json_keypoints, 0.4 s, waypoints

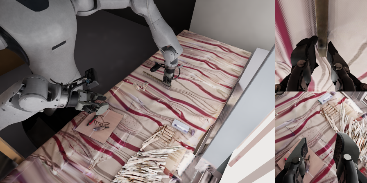R 404 -37 315, 49 71 -51, 81 -59 -3, 46. L 415 481 27, 2 0 -100, 1 100 0, 15. Camera 773 -302 859, -42 53 -74, 78 62 0
{"right": {"points": [344.9, -122.1, 375.6, 377.5, -18.2, 315.5, 430.7, -56.6, 313.8]}, "left": {"points": [413.0, 481.4, 147.3, 415.2, 498.6, 27.3, 414.9, 464.0, 27.4]}}

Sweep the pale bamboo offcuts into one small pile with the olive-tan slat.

{"right": {"points": [344.9, -122.2, 375.7, 377.4, -18.2, 315.5, 430.9, -56.8, 313.9]}, "left": {"points": [410.5, 498.8, 146.6, 412.3, 509.0, 26.6, 412.3, 489.0, 26.6]}}
